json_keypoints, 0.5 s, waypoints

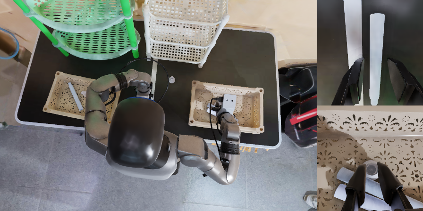R 221 -298 68, 70 1 -71, 0 -100 -2, 17. L 217 45 24, -22 1 -98, 0 100 1, 33. Camera -27 -35 920, 24 1 -97, 10 -99 2
{"right": {"points": [137.1, -299.3, 153.7, 221.1, -279.4, 68.4, 221.2, -316.2, 67.8]}, "left": {"points": [243.3, 43.8, 141.3, 216.9, 71.2, 24.5, 216.9, 18.3, 24.1]}}

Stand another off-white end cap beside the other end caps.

{"right": {"points": [135.9, -301.0, 180.0, 220.2, -290.5, 94.6, 220.2, -310.5, 94.5]}, "left": {"points": [242.1, 38.2, 177.0, 217.2, 66.9, 60.0, 216.0, 12.4, 59.6]}}
